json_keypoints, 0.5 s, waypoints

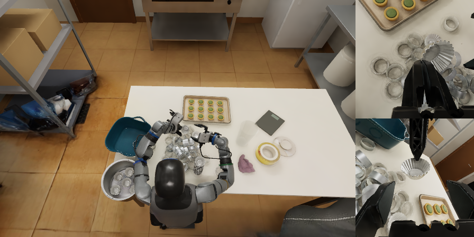R 357 -118 163, 52 83 -20, 69 -27 67, 70. L 387 -43 162, 44 -51 -74, -68 -73 9, 2. Camera -193 -20 1123, 56 -1 -83, -3 -100 -1
{"right": {"points": [294.3, -217.7, 187.9, 326.1, -106.2, 133.3, 388.3, -130.7, 193.6]}, "left": {"points": [333.5, 18.0, 250.4, 379.4, -50.6, 162.6, 394.2, -34.8, 160.7]}}

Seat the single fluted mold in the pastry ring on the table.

{"right": {"points": [294.4, -217.3, 187.6, 326.3, -105.8, 133.2, 388.1, -130.2, 193.3]}, "left": {"points": [337.0, 4.7, 255.9, 385.4, -57.2, 164.7, 398.8, -42.4, 163.9]}}
